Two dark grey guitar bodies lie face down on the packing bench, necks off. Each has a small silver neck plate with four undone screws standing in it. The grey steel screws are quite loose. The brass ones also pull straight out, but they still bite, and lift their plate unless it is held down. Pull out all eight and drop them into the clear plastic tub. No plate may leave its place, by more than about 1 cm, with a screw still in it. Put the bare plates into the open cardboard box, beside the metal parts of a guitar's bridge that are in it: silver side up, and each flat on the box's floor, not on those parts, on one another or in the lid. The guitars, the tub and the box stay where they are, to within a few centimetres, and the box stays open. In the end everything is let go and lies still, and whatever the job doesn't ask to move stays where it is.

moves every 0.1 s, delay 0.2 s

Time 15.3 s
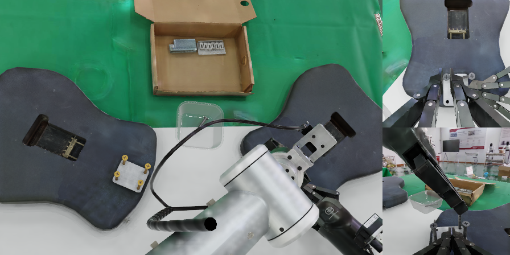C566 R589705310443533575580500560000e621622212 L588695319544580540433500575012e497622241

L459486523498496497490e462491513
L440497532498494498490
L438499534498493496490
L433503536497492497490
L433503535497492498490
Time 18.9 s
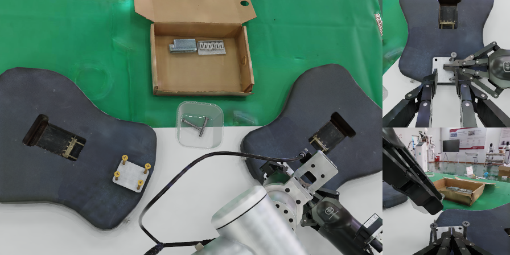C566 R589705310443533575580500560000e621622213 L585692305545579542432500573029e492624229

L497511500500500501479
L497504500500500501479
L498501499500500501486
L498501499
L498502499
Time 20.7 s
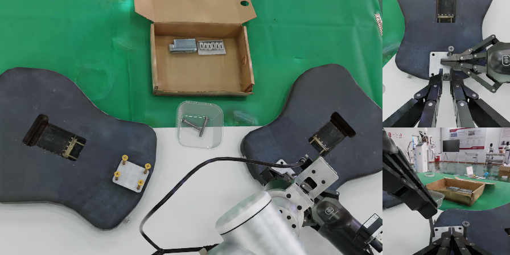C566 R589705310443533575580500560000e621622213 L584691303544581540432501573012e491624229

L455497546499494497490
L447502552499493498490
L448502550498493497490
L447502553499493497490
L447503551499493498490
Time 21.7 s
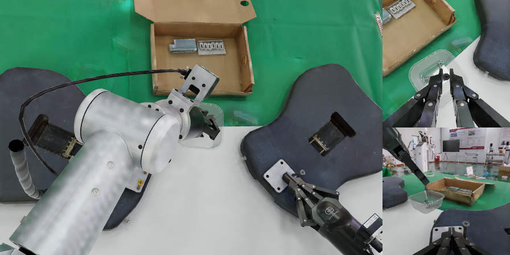C566 R589705310443533575580500560000e621622213 L541697338544580540421513560012e471615243

L502503502
L502498502
L503497503
L503497502
L502498502
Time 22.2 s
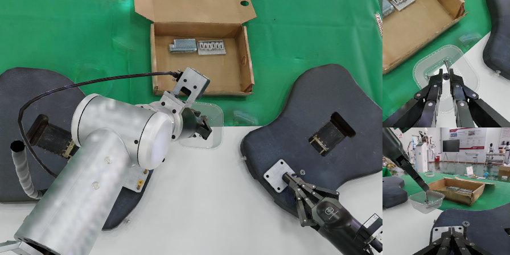C566 R589705310443533575580500560000e621622213 L540702340544580540420514559012e473615244

L501498502
hold
hold
hold
hold
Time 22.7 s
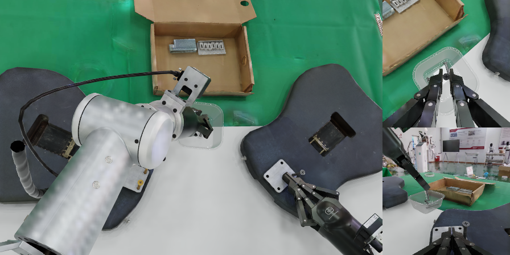C566 R589705310443533575580500560000e621622213 L540701340544580541420514559012e473615245

L500499500500500500519
L500498500500500500519
L509493495501502501515
L517490490503505502505
L535483479504509503500
L547479471505511505500
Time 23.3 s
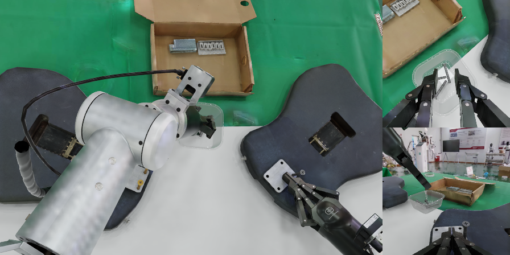C566 R589705310443533575580500560000e621622213 L542699340544580542421512560028e474615244

L559477468505511504500
L562481465504509503500
L563490464502506502500
L564496462500503500500
L561501462
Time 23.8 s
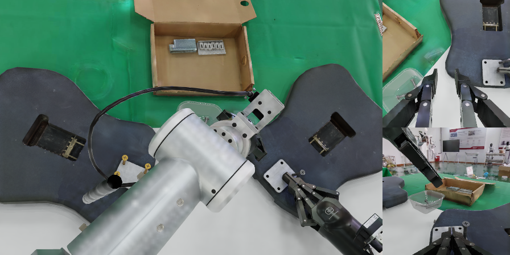C566 R589705310443533575580500560000e621622213 L567690328543580542431500572029e483619242

L559503463
L541515473
L524525482
L505527492
L501521495e495498506
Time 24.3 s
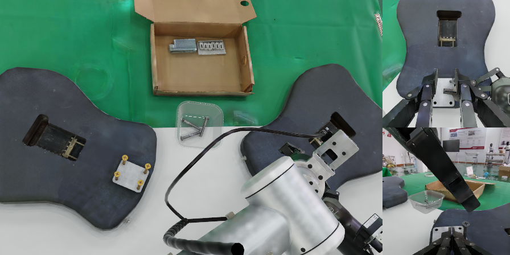C566 R589705310443533575580500560000e621622213 L595691314545579541432500574029e502623238

L497511499500500501479e491497511
L496504502501501502479
L499500501500500500486
hold
hold
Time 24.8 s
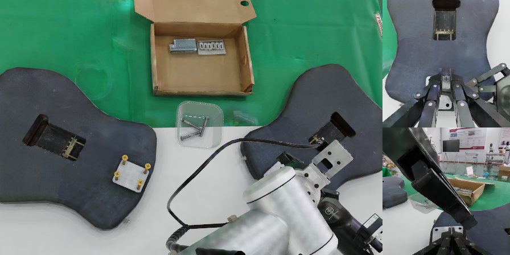C566 R589705310443533575580500560000e621622213 L596698313545580541432500574012e501623239

hold
L499501500500500500505
L499497500
L499492500
L499480501500500500490
L498469502
L484471512500498499490e482494517
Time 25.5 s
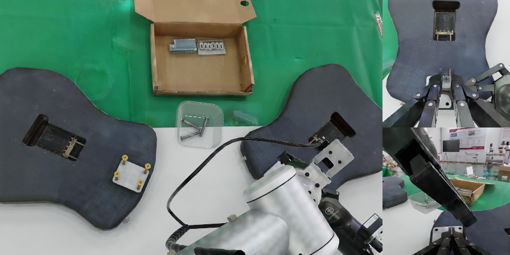C566 R589705310443533575580500560000e621622213 L595695313545580540432501574012e500622240

L469479519499497498490e470492518
L449493530499496500490
L442499535499494498490
L437503538499493498490
L437504536498494498490
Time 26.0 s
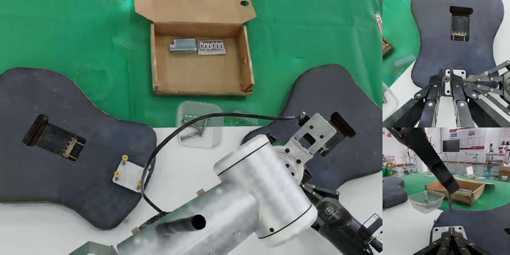C566 R589705310443533575580500560000e621622213 L581687319545580540429505570011e488619245

L437505537498494498490
L434506539498493498490
L443516533498494498490e483491501
L451526529498494499490e493496500
L472532514498495499490
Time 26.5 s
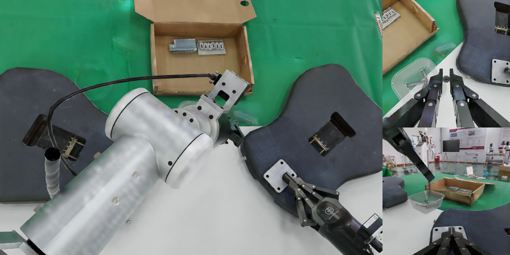C566 R589705310443533575580500560000e621622213 L550690335546579540423512563011e470613246

L486530506
L499517499
L500508497
hold
hold
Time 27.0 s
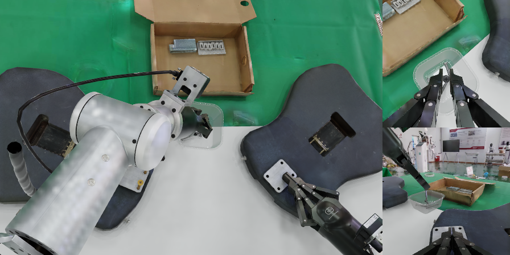C566 R589705310443533575580500560000e621622213 L540701340544580541420514559011e470613246

hold
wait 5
R500498500500500500514 L500499500500500500519
R500494500500500500508 L500498500500500500519
R500490500500500499517 L494492495503502499514
R500485501500500499512 L488488489506504498500
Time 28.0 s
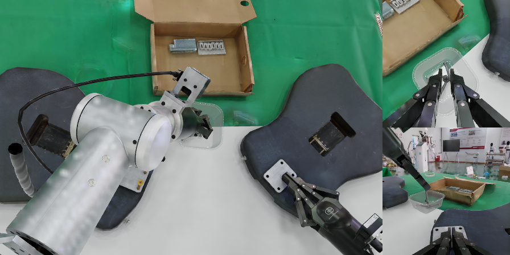C566 R589705310443534575580500561005e621621211 L540701340545579541421514559019e469612245

R498486502499500499518 L476480478511507496500
R497490502497499498512 L471472470515509495500
R497493502496498496517 L459476463516504495490
R498494502496498495512 L467480463514501494491
R498494502498498497508 L472493471508499497493
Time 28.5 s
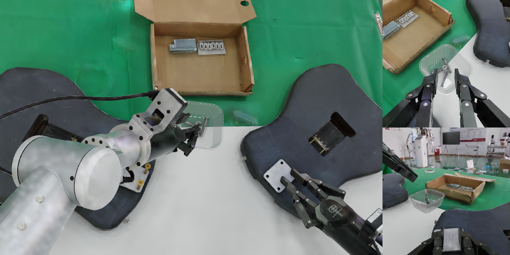C566 R589703310444540572579501561028e622619204 L532690331555567550429506570027e455608229

R497495502497498497516 L473496473507494496491
R499496502497499498514 L476497480505493497492
R496493503497498496510 L472502470504490496495
R498497502497499497500 L478496480506492497500
R495493503497497497514 L469505468504486496495
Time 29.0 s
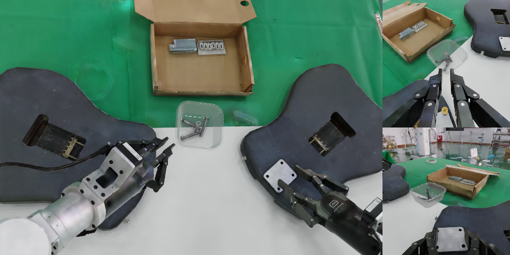C566 R590703310446550568578500562049e626616200 L519685317556553564425499566013e453604203

R497497501493497495514 L461502466507481494495
R496493504494497494520 L461516461505478493490
R493494503494497494514 L463520470506478494493
R493495502495497496515 L480530489504482495500
R492493503497497497509 L493541505502486497500
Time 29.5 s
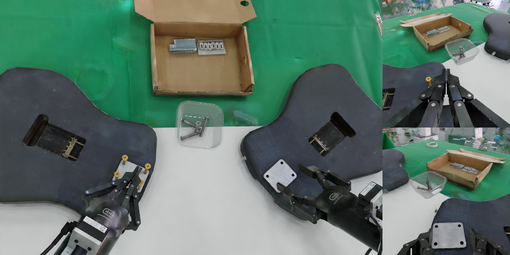C566 R590704310450563559577500564069e636611200 L504687302539539584410498543000e479608178

R495495502498498498509 L501531515503492498500
R494494503499498499505 L501523513501496498500
R497496502 L498511509e498507513
R496495502 L499501505
R497497501
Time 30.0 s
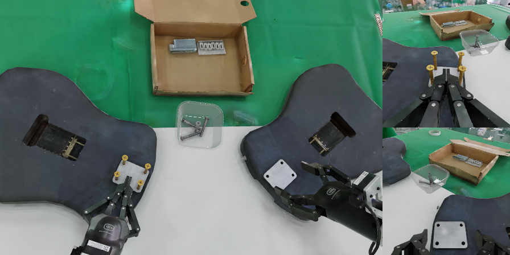C566 R589703310453570554575499566084e643608204 L502702303526534590404500527000e496617185

R497497501
R498498501
R499499501
hold
hold
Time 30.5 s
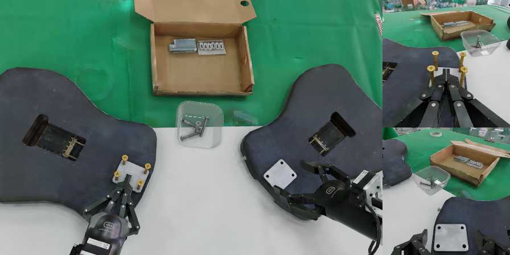C566 R588703310452569554574500567084e643608204 L502702303526534590404501527000e495617186

hold
R500508500
R500517500
R500516499499500500489
R501511500499500500489
R500504500500500500470
R499502499500500501475
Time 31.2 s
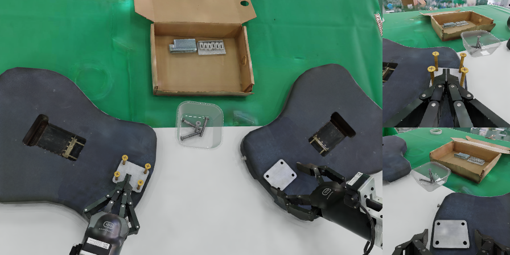C566 R588707310452569554574500567079e641610205 L502702303526534590404501527000e495617186

R499500499500500501483
R500501499499500500487
R500501500500500500487
R500501500500500499487
hold
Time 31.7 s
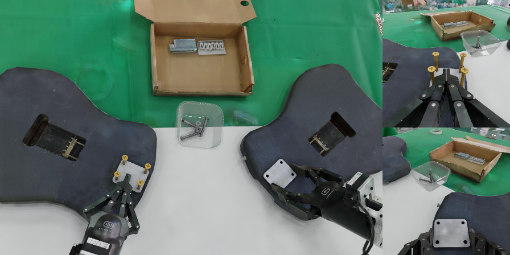C566 R588708310451569554574500567064e641610206 L502702304526534590404501527000e495617186

hold
hold
hold
R500491500
R499481501
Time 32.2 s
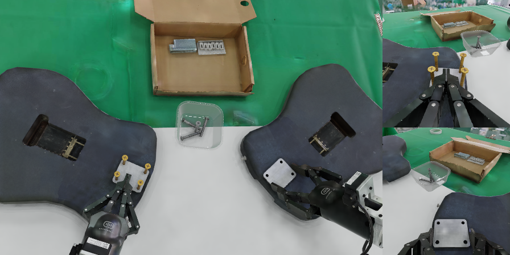C566 R588708311452569554574500567064e641610206 L502702304526534590404501527000e495617186

R492477520
R487479536502499501490
R481482554503501501490
R479490561501504500490
R471492563499509501490
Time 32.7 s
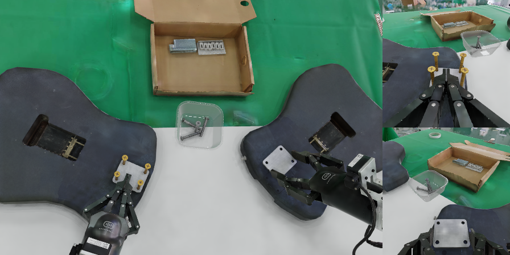C566 R586701316451570553574500567064e643610210 L502702304526534590404501527000e495617186

R469493563499513500490
R464493558498516500490
R463495554496520500490
R463494552496522500490
R462495549495522501490e429495546
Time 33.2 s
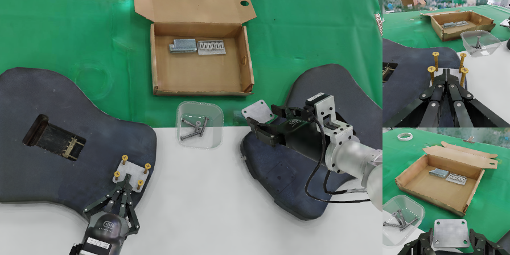C566 R573701347468574559588500548064e618623231 L502702304526534590404501527000e495617186

R463499546495522501490e441484552
R465502545496519499490
R470515534497512500490
R485526526499505498490
R497530514499501498490
